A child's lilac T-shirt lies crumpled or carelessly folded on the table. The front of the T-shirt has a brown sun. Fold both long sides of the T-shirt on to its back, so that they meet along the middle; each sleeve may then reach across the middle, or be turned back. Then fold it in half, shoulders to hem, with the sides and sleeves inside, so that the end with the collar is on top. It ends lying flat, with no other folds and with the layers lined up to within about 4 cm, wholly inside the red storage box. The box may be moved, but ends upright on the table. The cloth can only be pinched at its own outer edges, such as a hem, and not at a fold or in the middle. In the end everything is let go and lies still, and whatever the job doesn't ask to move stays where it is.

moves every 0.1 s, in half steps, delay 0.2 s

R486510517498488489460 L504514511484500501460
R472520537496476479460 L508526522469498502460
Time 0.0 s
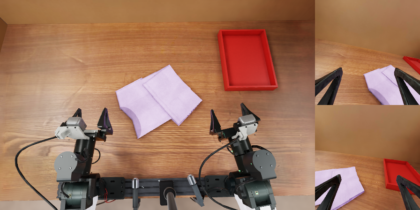C572 R556648296478502598598497522093 L447650295506505600597476495094

R459544548490464469460 L508528530459498501460
R449560548485458464476 L505500532467494501475
R444558543486454462488 L503492535469492502488
R442544541490452463500 L504494538469492502500
R445514546499452465500 L502498539465492501500
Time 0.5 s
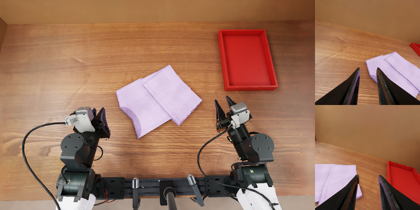C572 R551655306464512592591484538031 L450662300507537592597477502030

R446500552507452467500 L504502540463494500500
R448500552509452465500 L507502542465494501500
R450504553508452465500 L509502543467496501500
R450506551508452465500 L509502543467496501500
R450506551509452467500 L509504545465494501500
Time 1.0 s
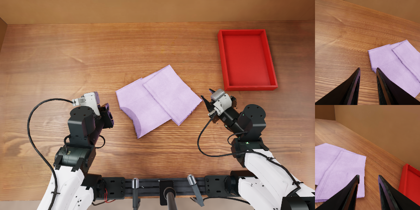C572 R543662315445528579574472561031 L451669305504565576597480511030

R452506553511452468500 L512502550467496499500
R448506552511452468500 L512504550467496499500
R446506554511450468500 L512508548465496501500
R446506554511450468500 L516510550465496499500
R447508556513450468500 L517510553465496499500
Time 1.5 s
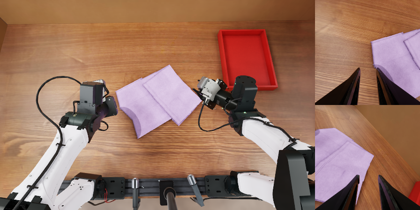C572 R536669326434545560547463580031 L452677310501587550597488519030

R449508557513452470500 L518512551465496499500
R449510557513452470500 L518514551465498499500
R449512559513452470500 L520516551466498497500
R450514561513452470500 L520520551464498496500
R454518562513454470500 L522522550464496496500
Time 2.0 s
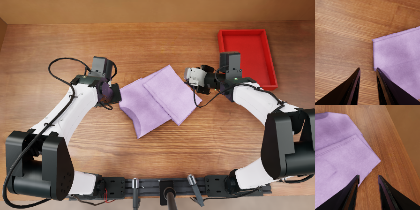C572 R526675337431564534510461592031 L454684317498599516597498525030

R456520562513454470500 L518512541478498495500
R456522562511454470500 L514500530495498495500
R458522561510458472500 L510488519503498495500
R462520555512462474500 L509488516505498495500
R470518545511468478500 L509488516
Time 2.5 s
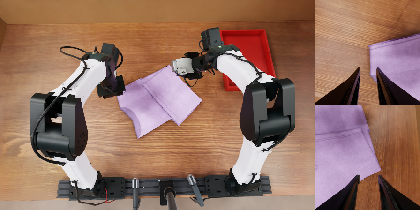C572 R519679346437576515479465591031 L456688321497600498597503526030

R479512532509478486500 L507488516
R482512525506482489500 L505490513
R481512521504484491500 L503496507
R479514520502484490500
R478516518502484492500
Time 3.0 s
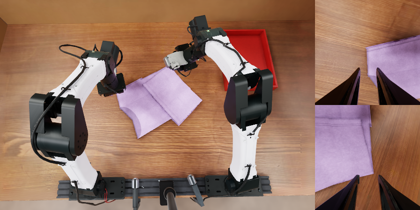C572 R515682354446584507459467585031 L457687323499600501596500526030

R480514516502486492500
R480514516502488492500
R480512516502488492500
R483512513501490494500
R486510507502492498500
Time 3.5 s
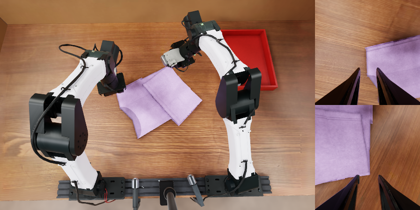C572 R513684357450587502451470582031 L457687323500600501596500527030

R489510502
R490508500
R491508496
R491508496
R490508498
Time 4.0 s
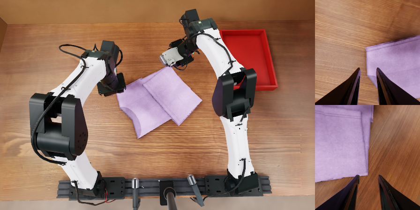C572 R513684358451587502449469580031 L457687323500600500596500527030

R492506498
R494502501
hold
R500496502
hold
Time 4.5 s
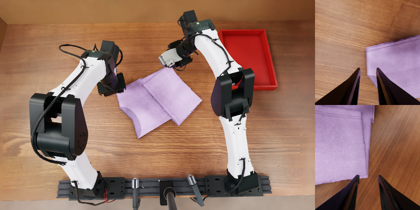C572 R511685358451587501448470580031 L457687323500600500596500527030

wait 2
R496514501 L500512500
R492526500500498500500 L502524500500498502500
R490534498 L500530498498496502500
R491538494 L499532496
R493536492496496499500 L500530492498496502500
R496534491 L500528490
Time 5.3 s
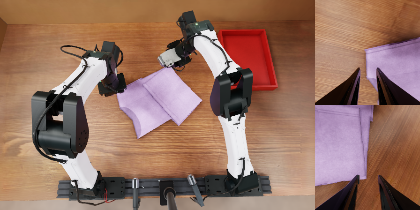C572 R510687359451587502447468579031 L457689324500600500596500527030

R498528491 L499526484
R497524493 L498530481
R495524493 L500532482
R496530491 L500534482
R498528489 L498528481
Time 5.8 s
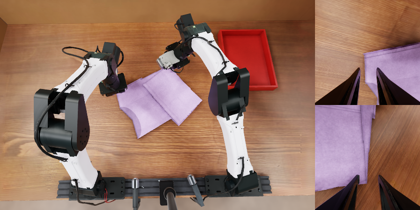C572 R509691359451587501446469578031 L457691325500600501596500529030

R501526488494500499500 L498522481
R501520488 L500518482
R500516490 L500518482
R500514490 L500518482
R500510490 L499516484
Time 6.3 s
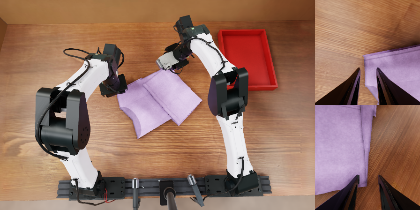C572 R509693359451587501446468578031 L457693325500600501596500529030

R500510492 L499512485
R502508492 L500506492
R504508493 L501504496
R506508493
R505506495
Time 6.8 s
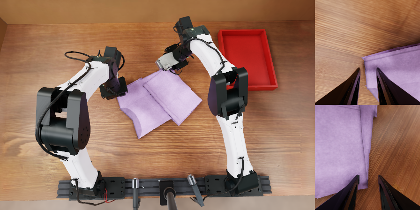C572 R508693359450586501446468578031 L457695323500600499596501529030

R505506497
R504506499
R504506501
R504506499
R504506499
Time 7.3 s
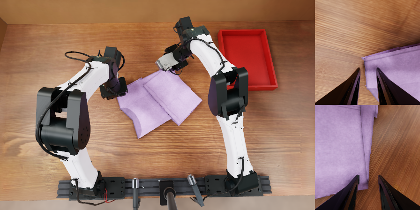C572 R508693358450586500446468578031 L457695323499600499596501529030

R502504498
R502504498
R502504500
R502504500
R502504500
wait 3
R502504500
R502504500
R502504500498500498470 L500500500500498500470
R502504500498500498470 L500500500500498500470
R499500504502500502489 L500500498500498498489
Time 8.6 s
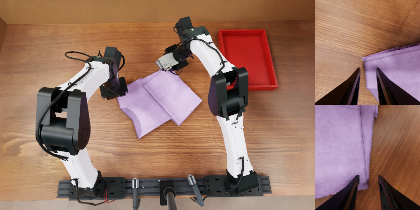C572 R509694358451587500446469579022 L457695323499600499596501529021

R499498504502500502488 L500500500500498498489
R500500502500500502488 L500500500500500498489
hold
R499498504
R499498504
R499498504
R499498504
hold
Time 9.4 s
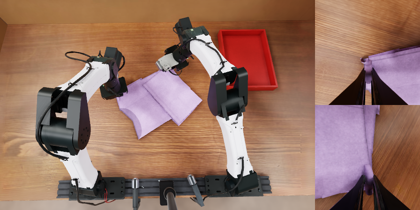C572 R509694358452588500446470579013 L457695323498600499596502529011

hold
hold
hold
hold
hold
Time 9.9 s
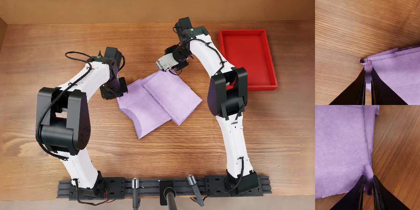C572 R509694358451587500446470579013 L457695323499600499596502529011

hold
hold
hold
hold
hold
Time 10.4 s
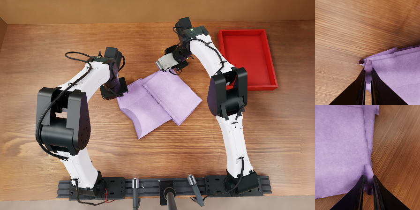C572 R509694358451587500446470579012 L457695323499600499596501529011

hold
hold
hold
hold
hold
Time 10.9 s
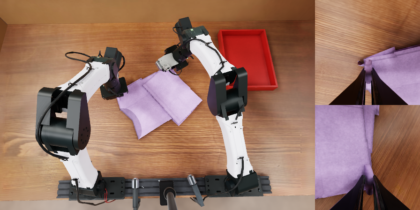C572 R509694358451587500446470579012 L457696323499600499596501529011

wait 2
R503486497 L500486498514500509490
R506472491500502498490 L499472496529502516490
R507458487501504496490 L497460495538500524490
R510444484501506496490 L496450499543498528490
R514432483503508495490 L491444506547496530490
R515418489505508495490 L485444503548494533490
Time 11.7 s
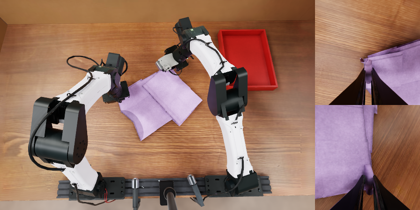C572 R509694357452587499446471579012 L459694321495599513597501526011

R512404490509508496490 L483444503548492533490
R509396496511508498490 L481442502548492533490
R509392494513510499490 L481438504549492531490
R510394490513510499490 L481434504551492531490
R512394484511512498490 L481428502551492531490
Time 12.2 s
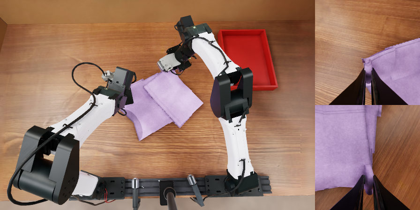C572 R512688353455589497447476581012 L460686320482588543597508524011

R512392480510512500490 L480424498551492531490
R511390476510514500490 L480418498551494531490
R512386472510514502490 L480414496551496531490
R513380466510516502490 L481406492551498531490
R515378460511516504490 L480400488549498531490
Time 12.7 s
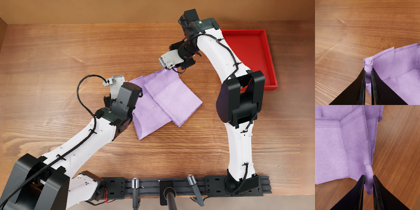C572 R514677350457590501450476583012 L461675319472566570596513526011

R515376456511518504490 L480410488539498529490
R516376452511520506490 L482426490529498525490
R515388456511518506490 L483444492520496521490
R516384446509522506490 L488432491524502520490
R518380436507526508490 L490412492531506519490
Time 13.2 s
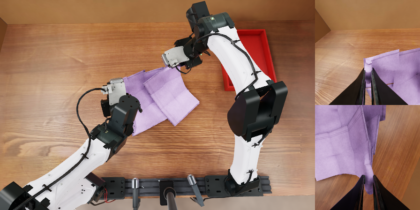C572 R517660343456590507458473587012 L460660317470541586595517526011

R512372427506534509490 L489396494535516520490
R505370421504538511490 L488394499534522522490
R494384421499542512490 L490410508526528520490
R490400424495544513490 L490426516519532518490
R486414423491550514490 L497436526515540516490
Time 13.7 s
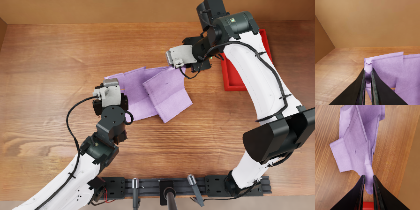C572 R519642331455588515473471592012 L458642316476517596596517522011

R484420423489554514490 L504436531516548510490
R482422421486556516490 L511442533513550507490
R482424422486558516490 L518440532514550503490
R479430426486560517490 L518428539516554499490
R476434429486562517490 L514416548519558498490
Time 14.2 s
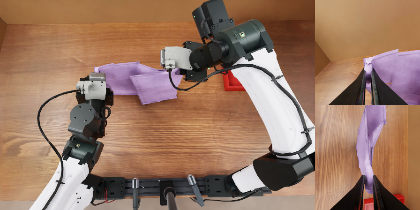C572 R514629318455587520501478598012 L452635321494509599597522504011

R473440437488562520490 L515416554519564498490
R469444442488564520490 L517420553516566499490
R464448449489564522490 L520430551515568499490
R460448457491566525490 L518434551515568499490
R454448466495566525490 L516442550515566497490
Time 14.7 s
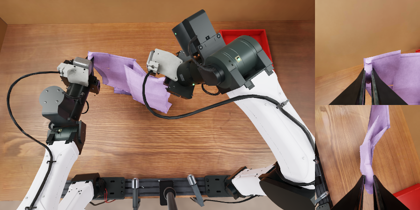C572 R504623305457587525535491593012 L449627332526504596594520473011

R451446471496566528490 L512450550513564497490
R445448478498566530490 L510458541509556496490
R440452485498568530490 L507462534507546495490
R437462489496568530490 L506464528505540497490
R436464492496568530490 L500466531505536497490
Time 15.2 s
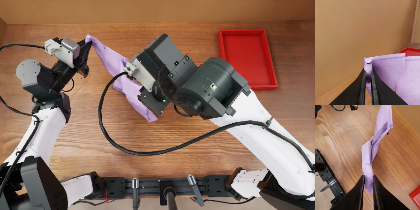C572 R491620298457585532561501579012 L449624343555498583582520446011

R465462501499552524490 L497468522505524497490
R469458502501548525490 L493472521505520497490
R471456502503546523490 L493470521505520497490
R464456494503542523490 L488472526503518497490
R482462498502534519490 L490476520500512498490
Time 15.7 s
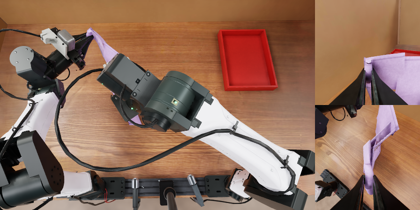C572 R478620295461583540581511558012 L449622347570496572571520432011

R489462502504530517490 L490476518502510498490
R492458500504528517490 L490474518504508499490
R488458497505526515490 L487478522502508498490
R488464497505522515490 L488478520502506498490
R492464500507522516490 L486476517502506498490
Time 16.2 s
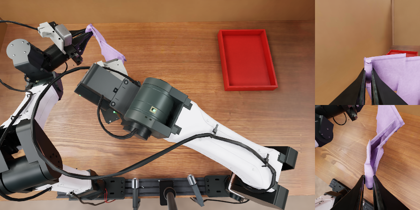C572 R472620294463582544588517544012 L449622349576495565565520427011

R492462500507520514490 L488476518502506498490
R492458500507520516490 L486476519502504498490
R494460499507518514490 L486478519502504498490
R502464500508514512490 L486478516
R506462501508510510490 L487478514
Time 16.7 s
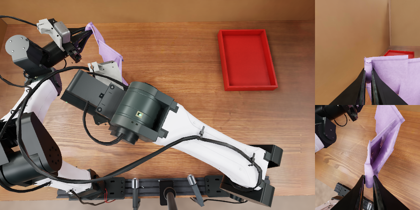C572 R468620293465581547592520535012 L449622351579495561561519423011

R508462502508508510490 L487478514
R508462502508508510490 L487476514
R508464502509506508490 L487478514
R508464502509506508490 L490482510
R508468502507506508490 L494490507
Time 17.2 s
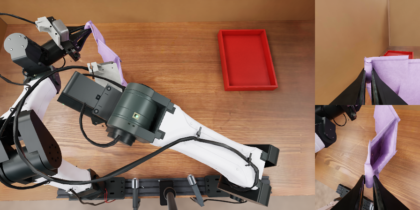C572 R467619293465581548592521533012 L448620352579494561560520423011

R508476500505504505490 L497496505
R508480500503502505490
R507484497
R507484497
R507486497
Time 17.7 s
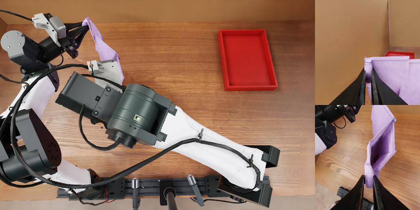C572 R467617294465579550593522531012 L448619353579494561561520423011

R504490499
hold
hold
R498504500
R498504500
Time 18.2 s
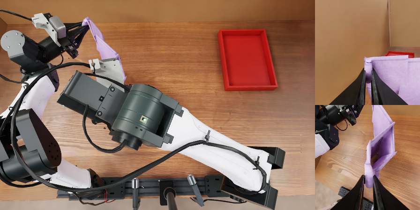C572 R468615293463578551592523531012 L448619353579494561561520423011

R498504500
R498504500
hold
hold
hold
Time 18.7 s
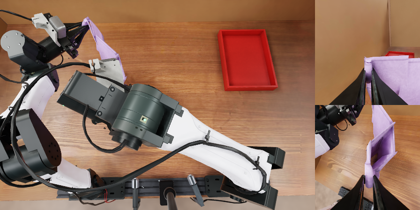C572 R468615293463578551592523531012 L447619353579494561561520423011

hold
hold
hold
hold
hold
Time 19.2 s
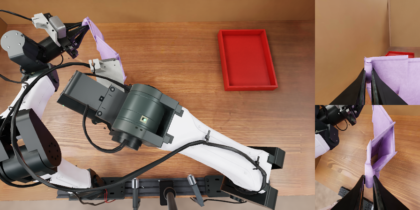C572 R468615293463578551592523531012 L447619353579494561561520423011

hold
hold
hold
hold
hold
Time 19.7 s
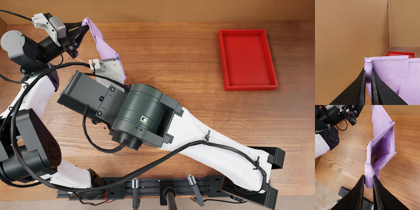C572 R468615293463578551592523531012 L447619353579494561561520423011

hold
hold
hold
hold
hold
hold
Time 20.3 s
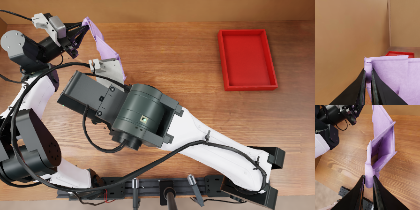C572 R468615293463578551592523531012 L447619353579494561561520423011

hold
hold
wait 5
R516510503501504494490 L525510505500508502490
R531520507504508491490 L551518511499516504490
R547522510505512487490 L572528515499522506490
